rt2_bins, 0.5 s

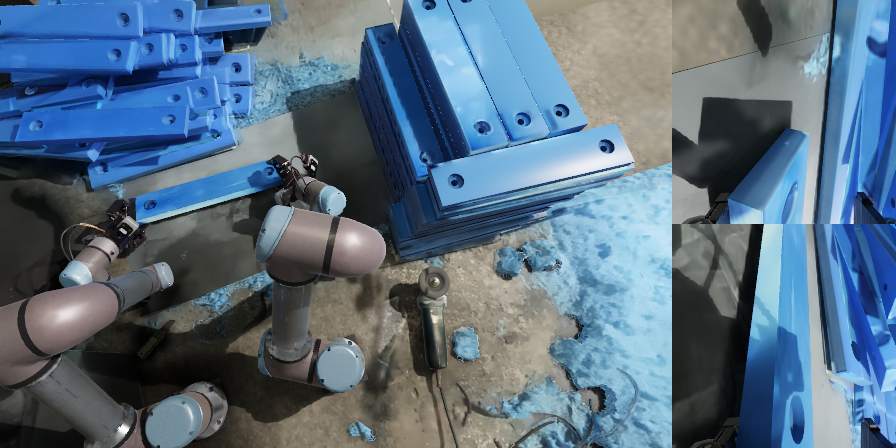R 628 -181 52, 70 46 -55, 61 1 79, 88. L 628 252 54, 71 -42 -56, 62 0 79, 88. Camera 58 -217 1265, 27 -8 -96, -30 -95 0

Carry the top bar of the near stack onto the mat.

0 115 128 142 128 128 128 0 115 128 142 128 128 128 0
